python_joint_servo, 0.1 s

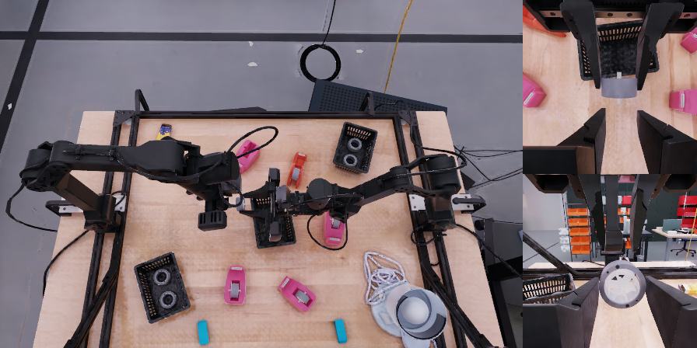R joints 0 115 53 61 0 0, 0 76 177, 0 100 0, 100 0 0, 34. L joints 0 86 80 -60 0 -1, -1 116 210, 0 -41 -91, -100 -1 0, 24. Camera -302 61 1060, 40 -3 -92, -1 -100 3
right.servo_j([0.004, 2.005, 0.932, 1.061, 0.003, 0.006])
right.gripper.move(0.034)
left.servo_j([0.007, 1.496, 1.401, -1.047, 0.000, -0.010])
left.gripper.move(0.024)

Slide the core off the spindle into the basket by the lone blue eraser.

right.gripper.move(0.000)
left.servo_j([0.010, 1.409, 1.274, -0.921, 0.000, -0.007])
